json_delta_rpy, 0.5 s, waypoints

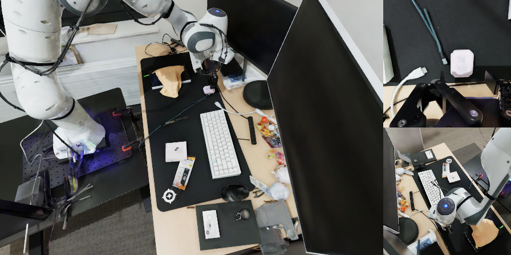R 636 9 70, 0 -1 -100, 29 96 -1, 69. Camera 260 -569 766, 21 46 -86, 90 -43 -1

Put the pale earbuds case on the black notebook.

{"arm": {"position": {"x": 9.6, "y": -3.2, "z": -55.9}, "rotation": {"roll": 0.6, "pitch": -0.1, "yaw": 5.6}, "grip": 0.77}}
